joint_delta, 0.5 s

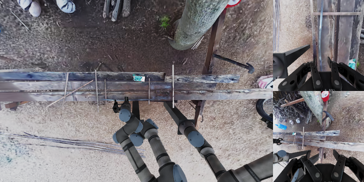R joints -138 -85 -87 -103 119 -53, 288 -575 400, 32 38 -87, 12 -93 -36, 88. L joints -49 -68 -145 -56 90 -49, 291 327 75, 0 1 -100, 100 -1 0, 47. Camera 618 251 1147, -21 -1 -98, -1 -100 1

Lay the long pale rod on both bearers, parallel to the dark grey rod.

R500500500500500500501 L546412595494501502499
